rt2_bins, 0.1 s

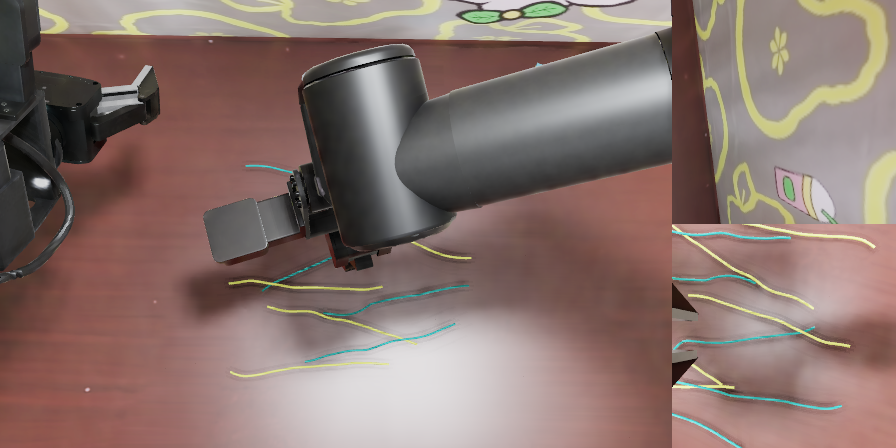R 332 -12 80, 1 1 -100, 96 29 1, 21. L 462 223 218, 81 -12 -58, -15 -99 0, 107. Camera 135 3 842, 27 0 -96, 2 -100 1

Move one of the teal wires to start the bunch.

0 129 131 122 129 128 134 208 128 128 128 128 128 128 0
